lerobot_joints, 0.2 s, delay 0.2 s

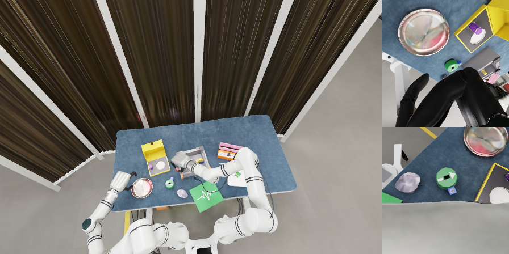R joints 86 -88 22 -99 -1 46 -63, 374 100 130, -34 38 -86, 74 67 0, 20, tips -17 98 107, -35 116 133, -30 86 77, -42 85 60, -61 80 54. L joints 21 -98 -90 -77 30 -56 106, 321 358 155, 12 -56 -82, 83 -40 39, 53, tips 13 87 122, 34 130 144, 31 83 84, 45 84 68, 61 80 58. Camera -95 34 1296, 55 -3 -83, -10 -99 -3
{"right_j1.pos": 85.6, "right_j2.pos": -88.1, "right_j3.pos": 21.9, "right_j4.pos": -98.8, "right_j5.pos": -1.4, "right_j6.pos": 45.7, "right_j7.pos": -63.5, "right_grip.pos": 19, "right_thumb_x.pos": -16.9, "right_thumb_y.pos": 97.7, "right_thumb_z.pos": 107.0, "right_index_x.pos": -34.8, "right_index_y.pos": 116.2, "right_index_z.pos": 133.2, "right_middle_x.pos": -30.1, "right_middle_y.pos": 86.3, "right_middle_z.pos": 77.4, "right_ring_x.pos": -42.0, "right_ring_y.pos": 85.5, "right_ring_z.pos": 59.8, "right_little_x.pos": -61.0, "right_little_y.pos": 80.4, "right_little_z.pos": 53.8, "left_j1.pos": 21.0, "left_j2.pos": -98.0, "left_j3.pos": -89.8, "left_j4.pos": -76.8, "left_j5.pos": 30.4, "left_j6.pos": -55.8, "left_j7.pos": 106.2, "left_grip.pos": 51, "left_thumb_x.pos": 12.7, "left_thumb_y.pos": 87.1, "left_thumb_z.pos": 121.6, "left_index_x.pos": 33.7, "left_index_y.pos": 130.5, "left_index_z.pos": 143.6, "left_middle_x.pos": 30.7, "left_middle_y.pos": 82.9, "left_middle_z.pos": 83.5, "left_ring_x.pos": 44.6, "left_ring_y.pos": 83.9, "left_ring_z.pos": 67.6, "left_little_x.pos": 60.8, "left_little_y.pos": 80.5, "left_little_z.pos": 57.6}

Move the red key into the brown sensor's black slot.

{"right_j1.pos": 83.9, "right_j2.pos": -87.9, "right_j3.pos": 21.7, "right_j4.pos": -100.7, "right_j5.pos": 2.7, "right_j6.pos": 55.9, "right_j7.pos": -61.4, "right_grip.pos": 3, "right_thumb_x.pos": -17.1, "right_thumb_y.pos": 97.4, "right_thumb_z.pos": 107.5, "right_index_x.pos": -34.8, "right_index_y.pos": 116.5, "right_index_z.pos": 133.3, "right_middle_x.pos": -30.1, "right_middle_y.pos": 86.3, "right_middle_z.pos": 77.4, "right_ring_x.pos": -42.0, "right_ring_y.pos": 85.5, "right_ring_z.pos": 59.8, "right_little_x.pos": -61.0, "right_little_y.pos": 80.4, "right_little_z.pos": 53.8, "left_j1.pos": 21.0, "left_j2.pos": -98.0, "left_j3.pos": -89.8, "left_j4.pos": -76.8, "left_j5.pos": 30.4, "left_j6.pos": -55.8, "left_j7.pos": 106.2, "left_grip.pos": 49, "left_thumb_x.pos": 13.0, "left_thumb_y.pos": 86.4, "left_thumb_z.pos": 122.4, "left_index_x.pos": 33.7, "left_index_y.pos": 130.6, "left_index_z.pos": 143.6, "left_middle_x.pos": 30.7, "left_middle_y.pos": 82.9, "left_middle_z.pos": 83.5, "left_ring_x.pos": 44.6, "left_ring_y.pos": 83.9, "left_ring_z.pos": 67.6, "left_little_x.pos": 60.8, "left_little_y.pos": 80.5, "left_little_z.pos": 57.5}
